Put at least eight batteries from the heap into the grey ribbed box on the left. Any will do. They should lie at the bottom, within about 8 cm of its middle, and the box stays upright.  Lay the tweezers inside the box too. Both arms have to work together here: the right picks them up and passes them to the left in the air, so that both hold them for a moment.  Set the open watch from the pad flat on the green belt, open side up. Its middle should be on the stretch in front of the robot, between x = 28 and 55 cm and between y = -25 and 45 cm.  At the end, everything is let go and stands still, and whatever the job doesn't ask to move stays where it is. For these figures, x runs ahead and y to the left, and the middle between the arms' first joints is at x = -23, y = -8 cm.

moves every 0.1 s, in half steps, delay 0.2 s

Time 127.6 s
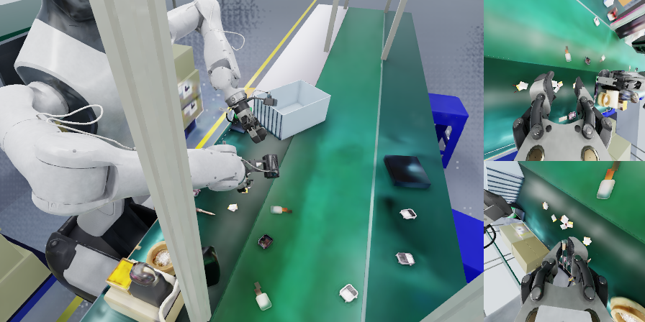C542 R508662409527574562511562422009e434578330 L516654442548564440470448420037e466576547

R533492520510500495492 L478508471
R529494518510500495492 L484508477498504500500
R532492524512502495492 L490506477498504498500
R532492524512504495492e520500529 L488508475
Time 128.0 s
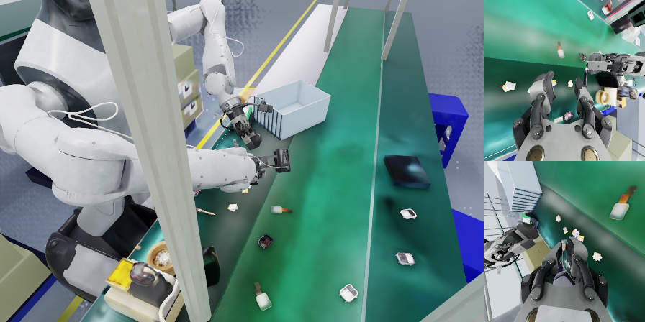C542 R516659415531565570514569429009e438579335 L512656435547562438467447422037e471577543

R521494517508502497492e518488529 L495506484
R519498509504500498492 L497508486500502500500
R519496511506500498492 L501508488
R515496511506500498492 L499508488
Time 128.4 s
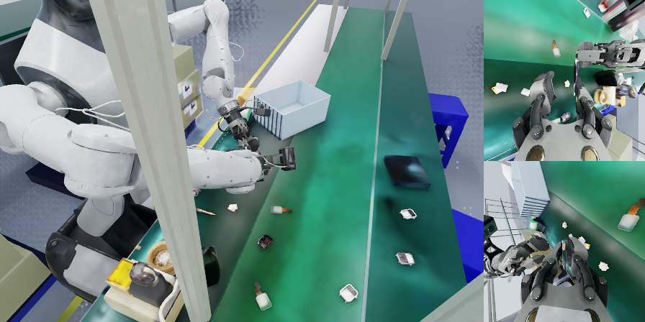C542 R521658419533559573514574434009e441580339 L510656431546562436465447423037e474577540

R511496511e512490521 L499504490498500498500
R513496509504500498492e512484523 L501504492
R513498507502500496492 L501506492
R512498505 L501506492
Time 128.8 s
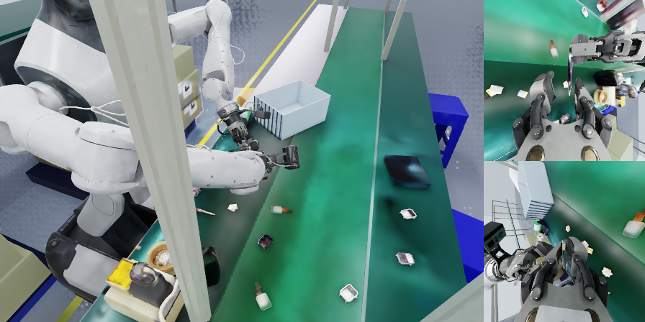C542 R524657421534556576515576437009e442580342 L510657429546560435464446424037e476578538

R511498507504502500492 L499506492
R506498506 L502504496
Re505492512
Re505488510 L504502502
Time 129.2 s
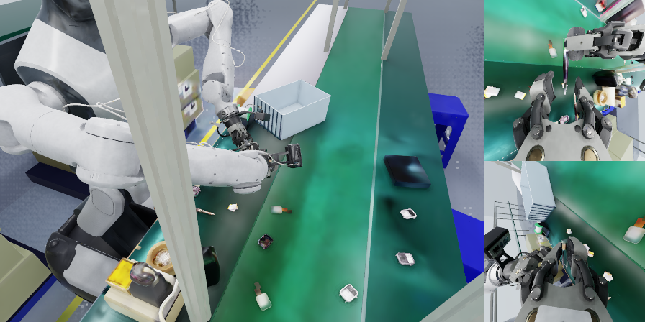C542 R525657422535554576516577438009e443580344 L509658427546560435464446424037e478578537

L504502502
L504502502
hold
hold
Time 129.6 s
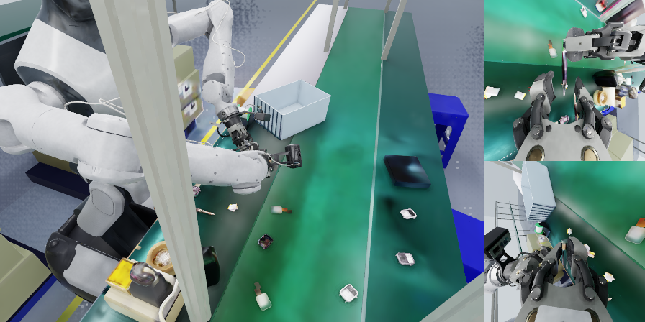C542 R525657422535554576516577438009e444579345 L510658427547560435464446424037e478578536

hold
L506508494
L509512487
L509512485
L507510487
L507508489
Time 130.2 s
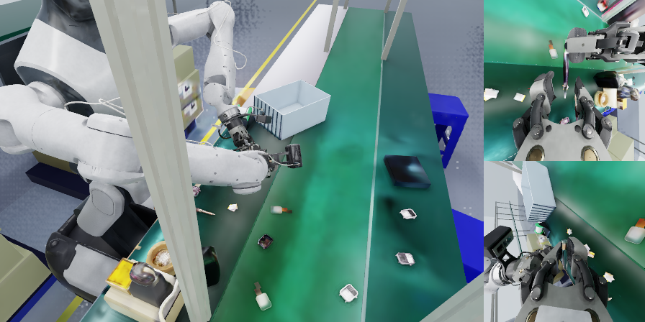C542 R525657422536554576515577438009e444579345 L511660426546561436464446424037e480579534

L507508489
L507508489
L505506492
L504502496500502500462
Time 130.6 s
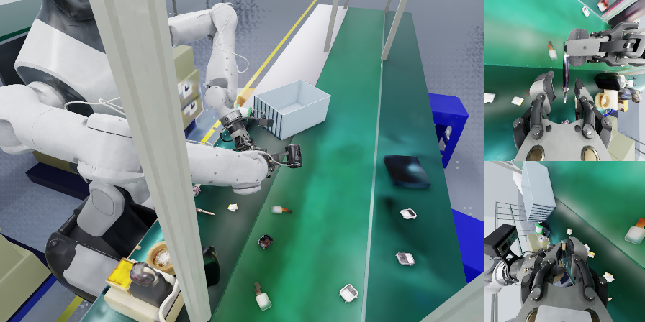C542 R526657422536554576515577438009e444579345 L512662424546561436464446424037e482580532

L502500498500502500462
L502498498498500500475
L504498500500500500490
L504498502500500498490
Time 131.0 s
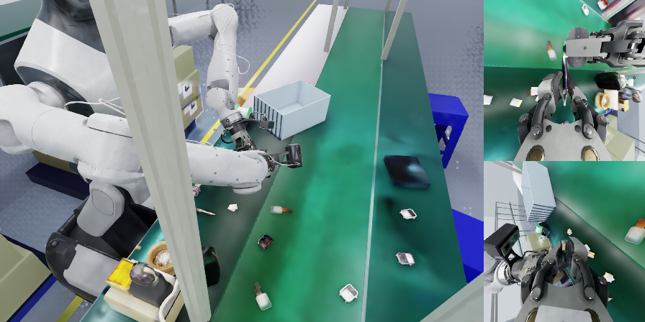C542 R526657422536554576515577438009e444579345 L512662423546561435464446424010e483580531

L504498502500500498490
hold
hold
hold
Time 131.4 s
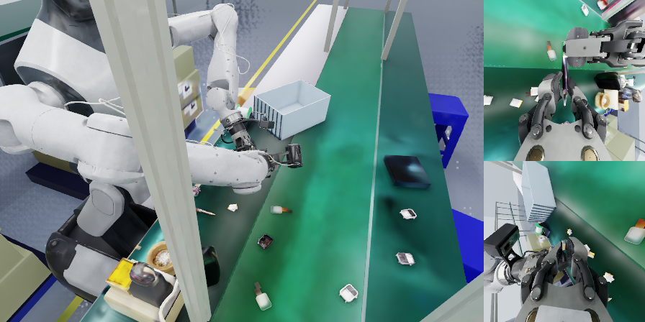C542 R526656422536554576516577438009e444579345 L513662423545561435463446424010e483580531

hold
R498502500500500500532
R498502500500500500532
R500502500500500500525
R502500498500500500506 L494502498
L494502498
L496502498
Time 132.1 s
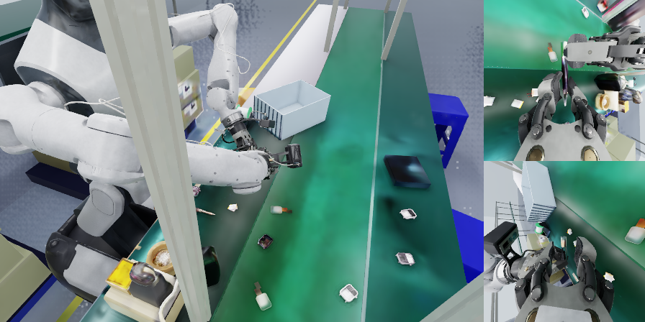C542 R526657422536554576515577438039e444579345 L514662423546560435464446424010e482580531

L496502498
R477500490496492496500 L506494524503498508491
R454500477489486493500 L518488551505496514491
R442508478485480491506 L533478566507492514491
R439516486483476489506 L535478566507492514491
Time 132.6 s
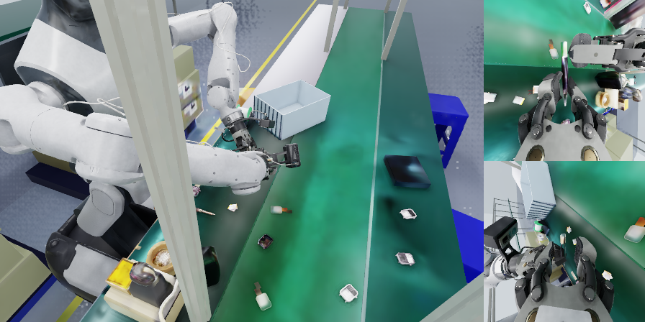C542 R522657421534555577519575437039e443577344 L513662426544564436466446423010e480579533

R448518496485480491505e496466506 L533478566505492514491
R460514499487484493500e501470510 L537480570507492514491
R466514500487484493500 L537482570507492514491
R466516502489484493500 L539480567507492512491e458508533
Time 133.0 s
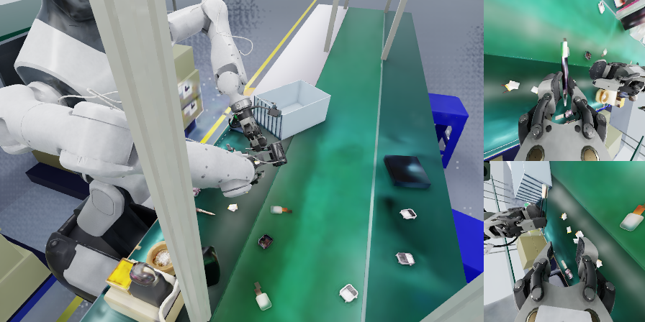C542 R511660419526561574535566433046e441571342 L519659441537573442476447418010e470576543

R466516502490486495500 L537482570507490512491
R466516504490486495500 L537484570507490512491
R468516504489486493500 L535486570507492512491
R466516504489484493500 L539480567507492510491
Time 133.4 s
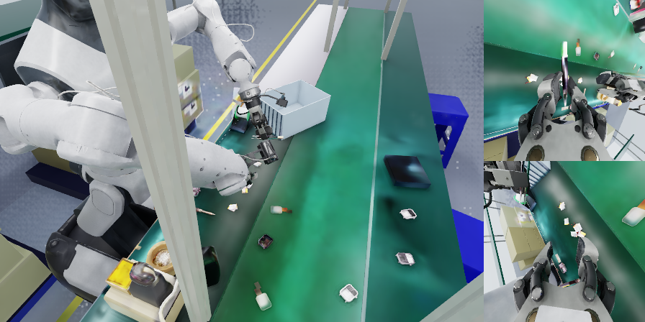C542 R504664419521566572545559433046e441568344 L524657455532580449486450414010e463576549

R466516502490484495505 L537482570507492510491
R468516504490484495505 L537484570509492509491
R468516504487484493500 L537486570509492509491
R466516504487486493500 L537486568507492508491
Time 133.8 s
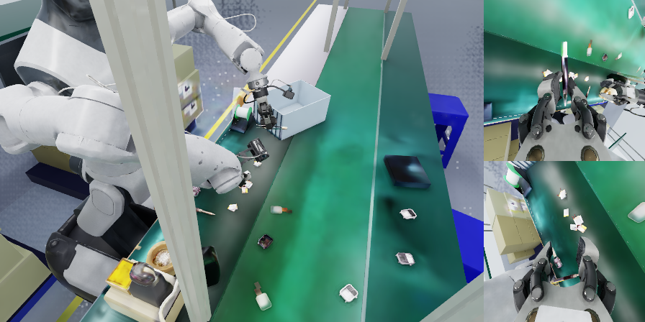C542 R498667419517570569555552434050e441566345 L529655469526585455494455411010e460577551

R466518504489486493500 L537488570509492507491
R466518504489484493500 L537488570509494507491
R468518504488484495500 L537488568508494505491
R468518504488484495500 L535490568508492505491
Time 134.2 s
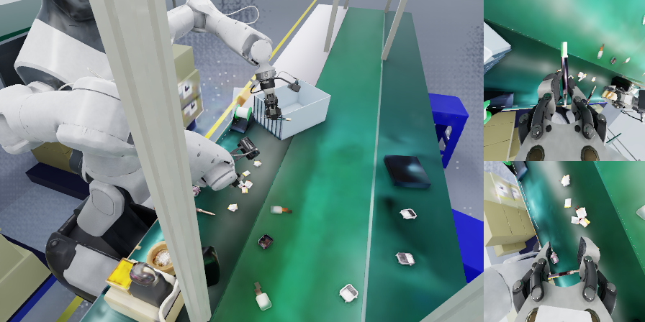C542 R491671420514574565564544437050e442564347 L535653483522590461500461408010e459576551

R468518504489484493500 L533494568508494505491
R468518504489484493500 L535494568508494505491
R468518506489486493505 L535496568510494505491
R468518506489486493505 L535498568510494503491
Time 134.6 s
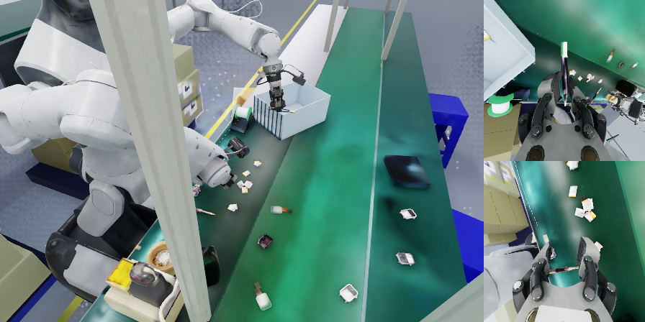C542 R485674421510579561573536442050e443562350 L541653497518593468506467406010e460576551

R466518504487484493500 L533504568510494503491
R468518504487484493500 L531508570510494503491
R468518506490484495500e503500510 L529514570512494503491e515508491
R466520506490484495500e505502508 L525520570512494503491e517512489
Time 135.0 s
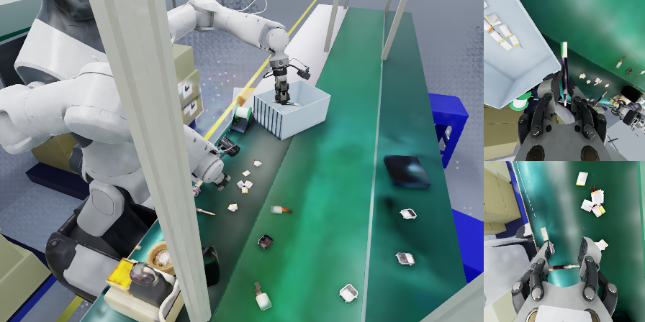C542 R479678422509583555581527447055e443561353 L547653510517596476510474404010e463575549

R466518508490486495500 L525526564510494503491
R466518508489486493500 L526530562510494503491
R468518508489484493500 L524536560512496501491
R466518506490484495500 L520544561512496501491
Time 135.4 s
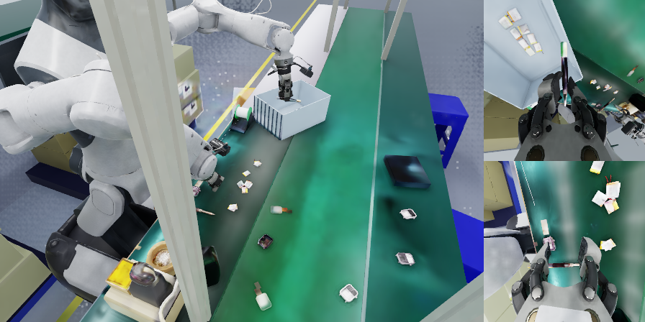C542 R473682423507586550587519454055e444560356 L553658523516597484514482403010e467576546

R468518504490484495500 L518550555512494501491
R468518504489486493500 L518554551510494501491
R468520504489486493505 L515560545510496499491
R464520506490484495505e506512506 L513564545510496499491
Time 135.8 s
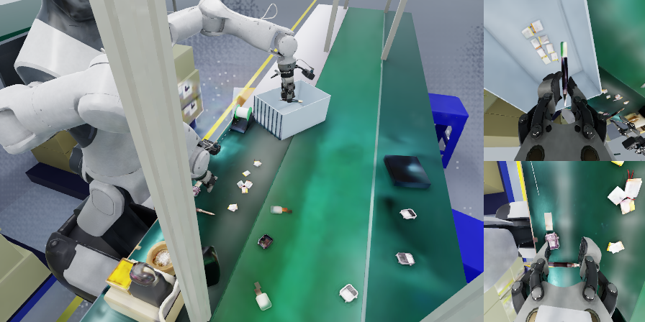C542 R467686424507590544592512462055e445560361 L557667533516598492517489402010e472578542

R468520506490486495500e506516502 L508568535508496499491
R467518510492488495500 L508570534508496499491
R478510506496492496500 L501544520506498500491
R480508505496492498500 L501540516506498500491e505528490
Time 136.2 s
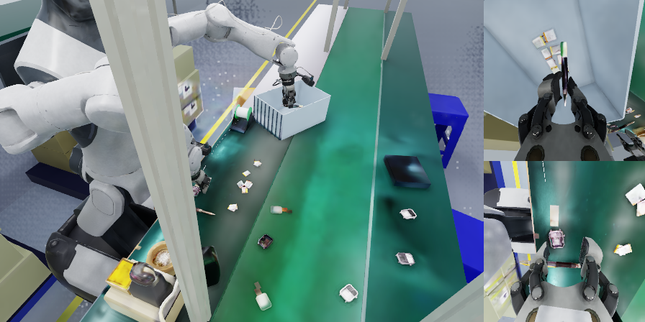C542 R462689425507592538595505471059e446562363 L560679541518598498519494402010e477583537

R486508503496492498500e503516492 L505542514e507532487
R482510503496492498500e503518488 L503546512504498498491
R490506505 L503526510
R490504505498498498500 L502520506
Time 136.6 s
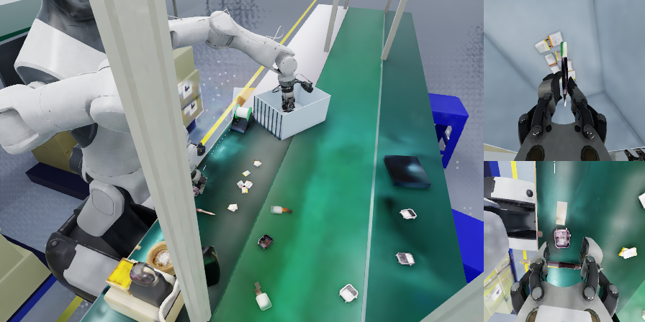C542 R459691425506593536597503476059e447563364 L560686543518598501520498402010e479587535

R492504503 L504520506
R490504503498496498500e501512490 L502522504502498498491
R494504502e501514486 L502518504
R494502504498498500500 L502514502
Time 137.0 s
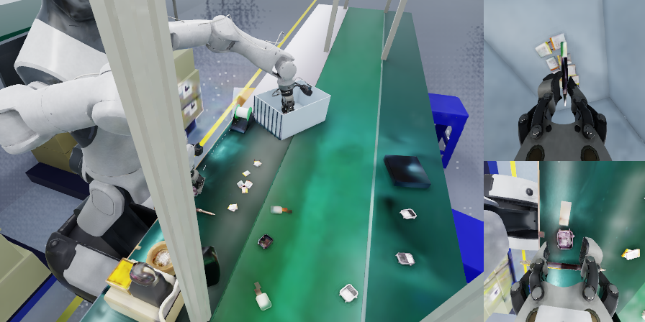C542 R457692425507594534598501478059e447565363 L561691545519598503521499402010e480591532

R494502502 L502512502
R496502502 L502512502
R496502500498498498500 L502514502502500498491
R496502500e501510490 L502510502
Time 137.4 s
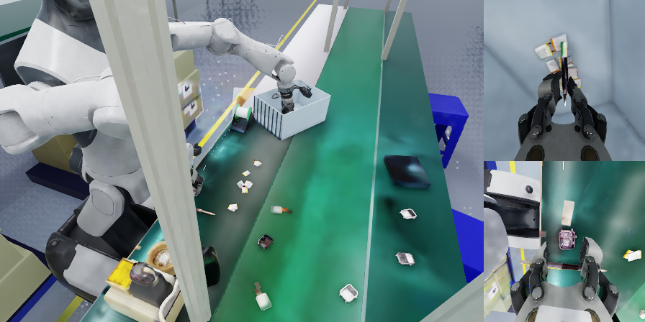C542 R456693426507594533598501479059e448567362 L561694545519598504521499402010e481592531

R496502500e499510488 L500504500500500500519
L500502500500500500519
L502500500500498500515
hold
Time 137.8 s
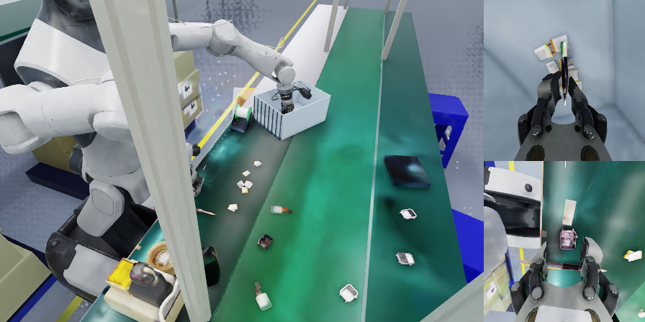C542 R455693426507594533598500480059e448567361 L561695545520598504521500402018e481593531

hold
hold
hold
hold
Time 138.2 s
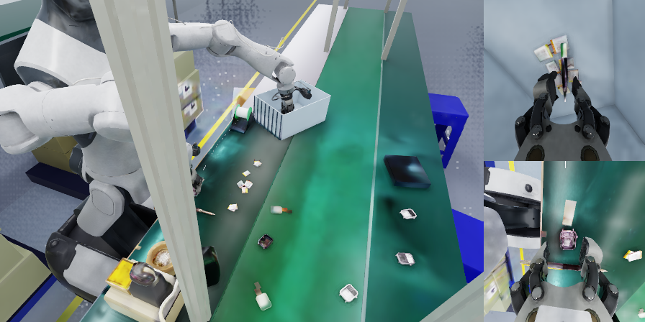C542 R455693426507594533598500479059e448568362 L561695545520598504521500402026e481593530

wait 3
R506514500
R512530497
R510534497
R502528498
R498516500500498502460
R500506500500500500460
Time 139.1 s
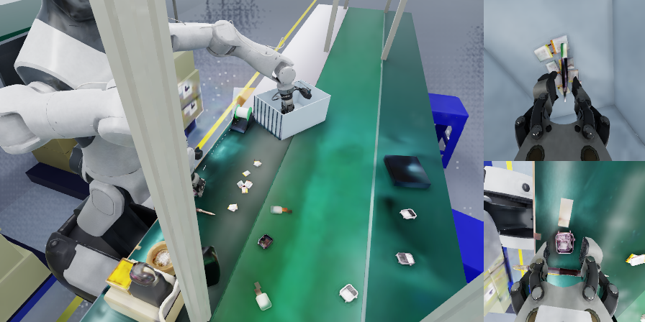C542 R457698426507594533598500479059e449571362 L561695545520598504521500402026e481593530

R502502500500500500460
R498500500500500500465
R500500500500500500465
R500500500500500500465
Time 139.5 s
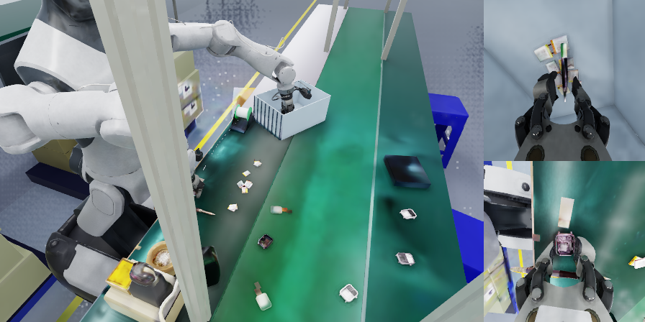C542 R457699426507594533598500480036e449572362 L561695545520598504521500402026e481593530

R506480498
R514462495
R520454493
R518456493
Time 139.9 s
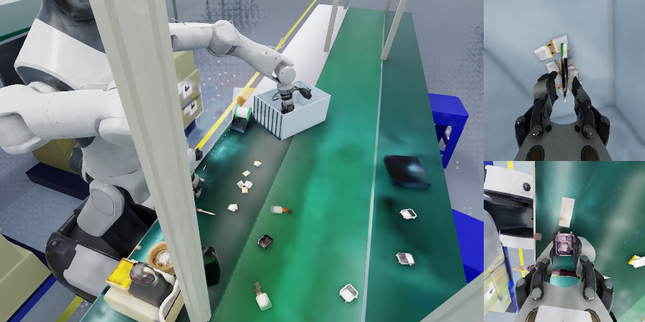C542 R457697425506594533598501480036e448571362 L561695545520598504521500402026e481593530

R510474497e493486482
R506490500e497498486
hold
hold
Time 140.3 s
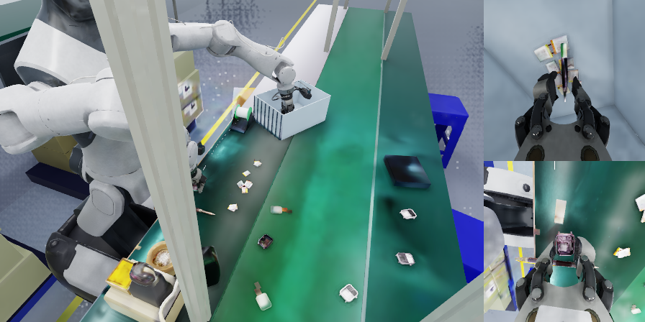C542 R460690424507594533598500480036e447566359 L561695545520598504521500402026e481593531

hold
R519492491500510500490 L494472496502500494500
R539486479500520500490 L485442491501502490500
R543486479500518498490 L489444489499502490500
R541490481500516498490 L491444487499502490500
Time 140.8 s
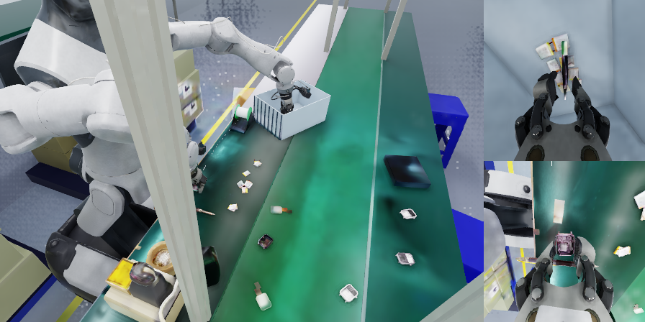C542 R461690423507594532597501475036e446566358 L560692545522597506522501402026e479590534

R543492479500520500490 L487436483501502490500
R547492479500520500490 L487430487501502488500
R547494479500520498490 L489430481501502486500
R546496477500520500490 L487426483501500486500
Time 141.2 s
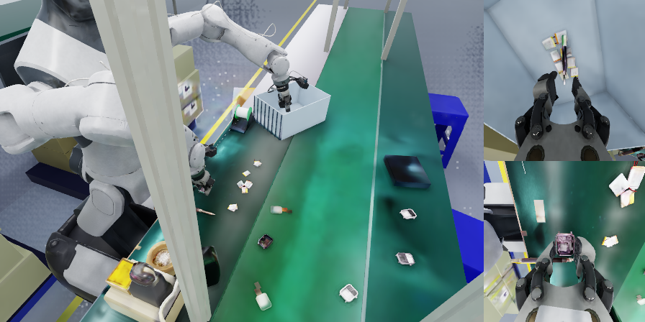C542 R471688419512594531592500462036e445565354 L557679543529595507521501402026e468582545

R543496477500518500490 L489430483499502486500
R545496479502520500490 L489430483499502486500
R545498479500520500490 L487428483501502488500
R544500477500520498490 L489430483501502488500
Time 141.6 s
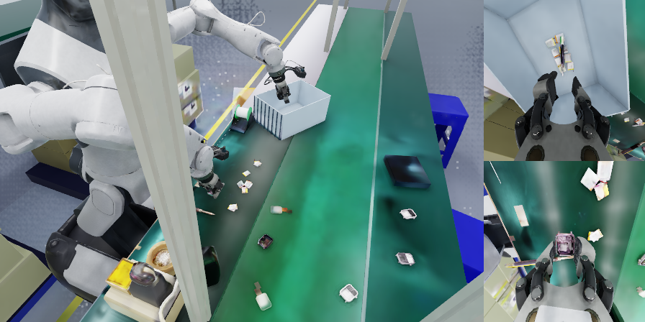C542 R479687415516594529586501450036e445566352 L553666541537592509522500402026e458579552

R550500474500522498490 L489430483501500486540
R558500470500526500490 L485430485501500488540
R566500467500528500490 L493454488501502492540
R566500467500528500490 L502482494500502496540
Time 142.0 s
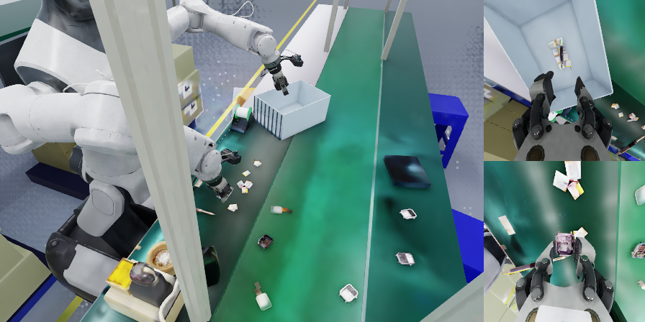C542 R487687410520594526579500439036e445568351 L551654539543590510522500402048e451578555

R566502467500528500490 L500498498500502498540
R564502467500528500490 L500498498500500498537
R564506467500528500490 L500498498500500500522
R564506469500528498490 L500498498500500500510
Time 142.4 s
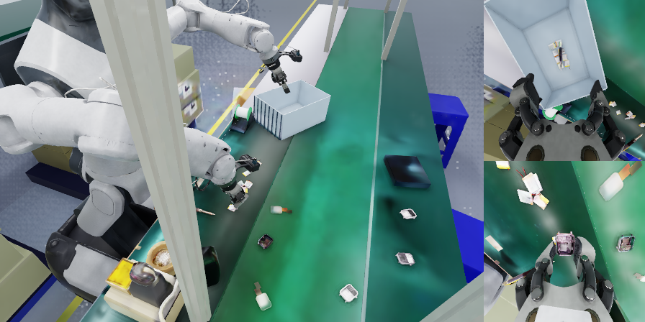C542 R502687403525594521563500423036e445572351 L550650538546588510521500402110e448578556

R562510470500528498490
R560512470500526500490
R562516470500524500490
R562518472500524500490e512530533
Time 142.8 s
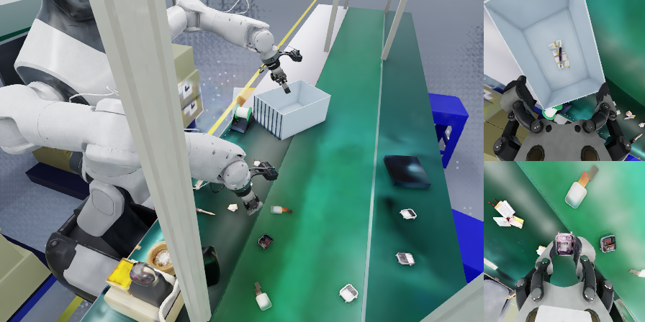C542 R514688396529594516547500412036e447577352 L550650538546588510521500402119e448578556

R535512486500514500490e510512529
R529514486500508500490
R533518484500510500490
R535520480500512500490
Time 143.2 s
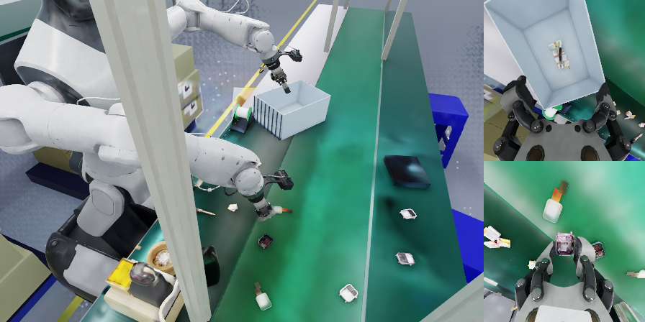C542 R522691392531594513537500407036e448581356 L550650538546588510521500402119e448578556

R520516493500506500490
R514516493500504500490e506512524
R510518495e506510526
R511516491498502500490
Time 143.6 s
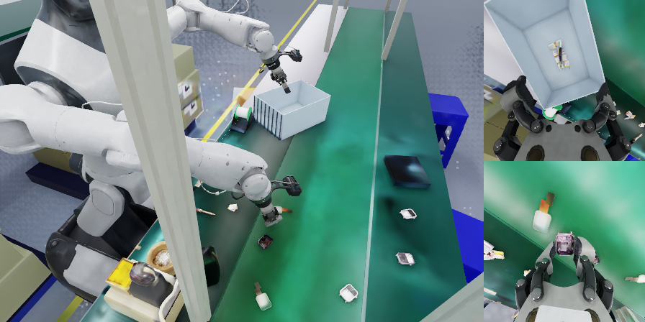C542 R528694390532594511531501405036e449587359 L550650538546588510521500402119e448578556

R510514495
R508512495
R506512498500502500490
R506512496
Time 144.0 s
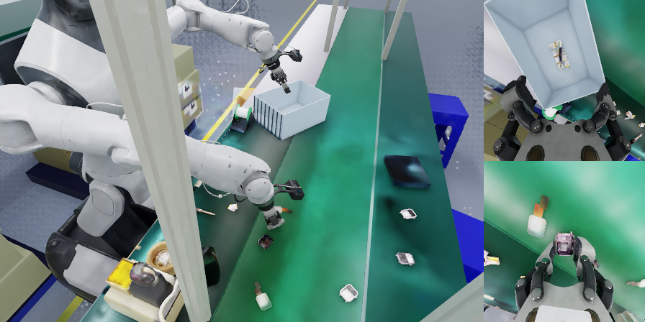C542 R530697388532594511530501405036e450590363 L550650538546588510521500402119e448578556

R506512498
R504508498
R502504500e503498512
Re503494510
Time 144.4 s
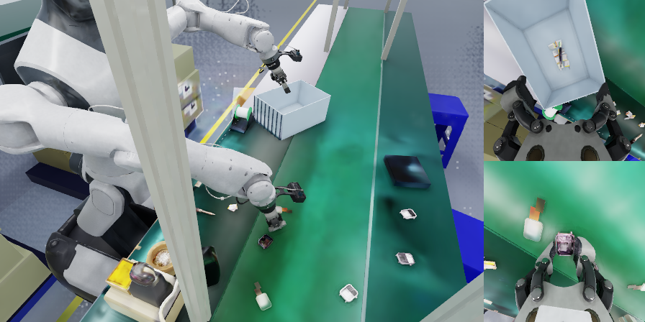C542 R531698388532594510529501404036e450592364 L550650538546588510521500402119e448578556

hold
hold
hold
R502498498500502500518
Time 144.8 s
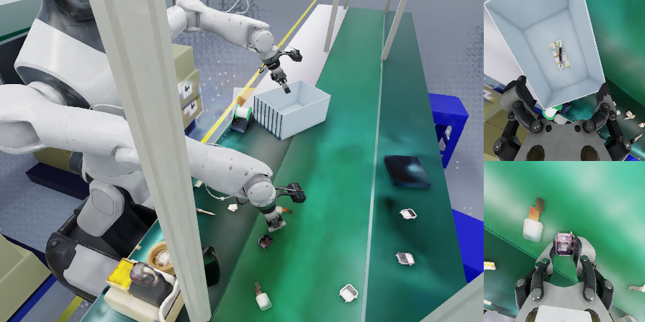C542 R531699388532594510529501404036e450592365 L550650538546588510521500402119e448578556

R500498498500502500518
R496464498498500500521
R494430498500500500509
R490410499500500498527
R478412496500500498524
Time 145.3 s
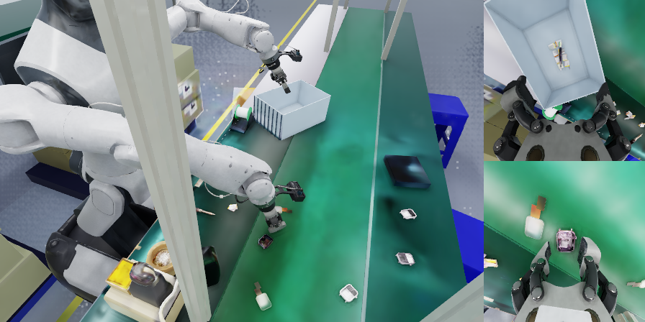C542 R530693388531594510529501404057e449585363 L550650538546588510521500402119e448578556

R468422498500500500538
R470428496500500500526
R474438498500500500531
R478448500500500498519
